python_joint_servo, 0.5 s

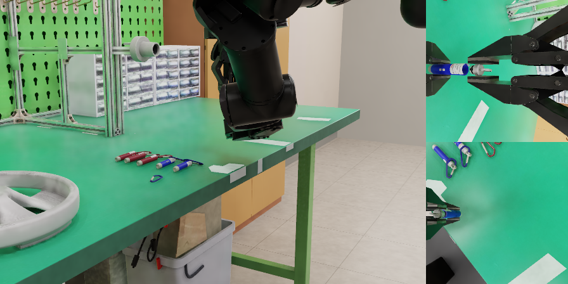R joints -70 -11 93 -90 -166 -30 -81, 411 66 134, -1 2 -100, -63 -77 -1, 12. L joints -46 52 -109 -103 55 -20 28, 407 70 62, 72 -59 -37, -63 -77 0, 13. Camera -173 1087 297, 51 -83 -22, -85 -53 0
right.servo_j([-1.216, -0.184, 1.630, -1.578, -2.895, -0.529, -1.414])
right.gripper.move(0.012)
left.servo_j([-0.804, 0.899, -1.901, -1.793, 0.967, -0.355, 0.495])
left.gripper.move(0.013)

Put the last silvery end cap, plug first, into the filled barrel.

right.servo_j([-1.209, -0.171, 1.643, -1.576, -2.883, -0.545, -1.408])
right.gripper.move(0.000)
left.gripper.move(0.000)
